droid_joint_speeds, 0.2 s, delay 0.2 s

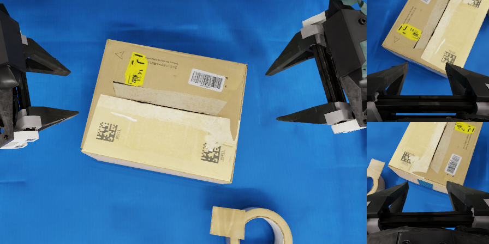R joints -11 -29 42 26 38 -39, 11 -137 222, -14 69 -71, 98 21 2, 59. L joints -8 -36 49 23 40 -36, 12 175 204, 17 -65 -74, -97 -26 1, 60. Camera -134 10 681, 21 -2 -98, 1 -100 2

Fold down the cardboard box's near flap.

[0.02, -0.04, 0.01, 0.02, 0.00, -0.05, 0.00, -0.03, -0.14, 0.04, 0.01, 0.06, -0.01, 0.00]
